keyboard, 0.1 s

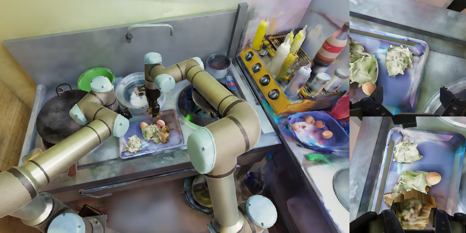R -137 892 641, -10 97 -21, -40 16 90, 48. L -303 897 558, 0 100 0, -91 0 -42, 88. Camera 1085, -2 83 56, 100 2 0

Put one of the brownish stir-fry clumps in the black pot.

R> d23 w15 i2 q4 x1 L> d24 f10 w10 x1
